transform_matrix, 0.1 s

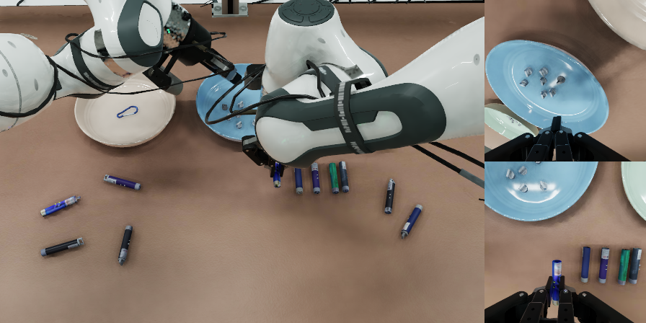R 503 -76 60, -1 4 -100, 3 -100 -4, 13. L 718 -4 64, 10 -60 -80, 78 55 -31, 2. Camera -8 -2 854, 55 -1 -83, -1 -100 1
right matrix: 0.999 0.033 -0.007 0.503 0.033 -0.999 0.042 -0.076 -0.006 -0.042 -0.999 0.060; gripper: 0.013
left matrix: -0.619 0.778 0.104 0.718 0.587 0.547 -0.597 -0.004 -0.522 -0.309 -0.795 0.064; gripper: 0.002

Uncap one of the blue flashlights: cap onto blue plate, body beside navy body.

right matrix: 1.000 -0.002 0.001 0.516 -0.002 -1.000 0.000 -0.089 0.001 0.000 -1.000 0.033; gripper: 0.000
left matrix: -0.635 0.764 0.116 0.724 0.584 0.573 -0.575 0.001 -0.506 -0.298 -0.810 0.044; gripper: 0.000
